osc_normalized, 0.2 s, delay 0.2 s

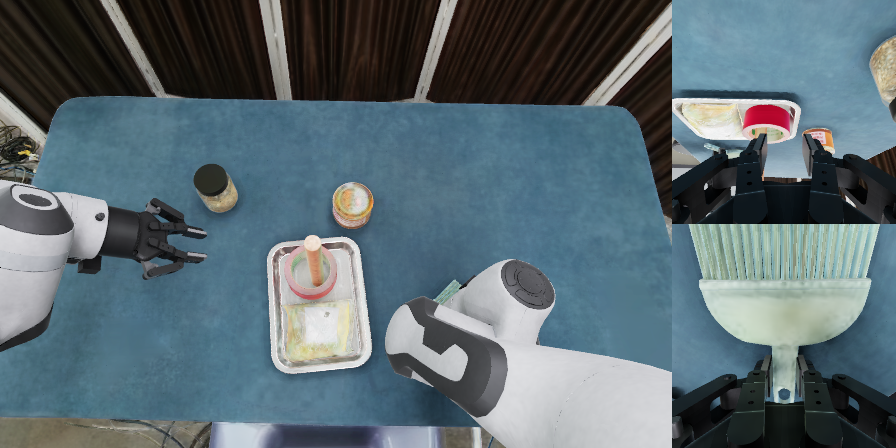R 313 -176 31, -15 16 -98, -72 -69 0, 20. L 447 251 147, 13 -69 -71, 98 19 -1, 33. Camera 230 -2 849, 36 2 -93, 7 -100 1

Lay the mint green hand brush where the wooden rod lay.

[0.002, 0.004, 0.001, 0.000, 0.000, 0.000, 1.00, 0.000, 0.000, 0.000, 0.000, 0.000, 0.000, 0.22]
